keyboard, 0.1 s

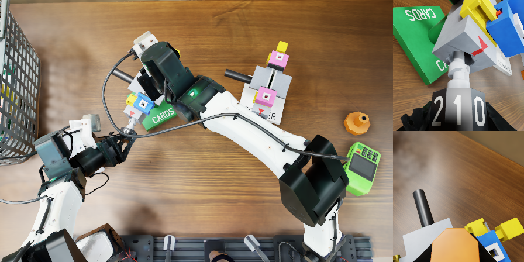R -119 714 391, -45 61 65, 79 -6 61, 20. L -188 809 243, 62 43 65, 68 -71 -19, 40. Camera 906, -1 95 30, 100 1 0

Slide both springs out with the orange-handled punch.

R> x20 L> x16
